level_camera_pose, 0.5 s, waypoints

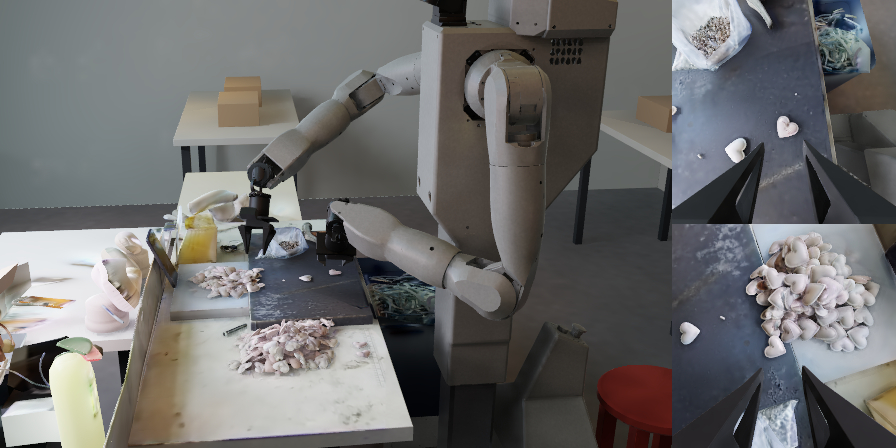R -220 816 2028, -7 88 -48, -98 3 20, 45. L -5 818 1952, -6 81 58, 100 5 4, 46. Camera 865, 0 34 94, 100 0 0
R445704757493588452402503520045 L499705738494581558600505504046

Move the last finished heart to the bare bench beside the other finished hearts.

R446707754494588453402504520046 L499708740497581559600504500047
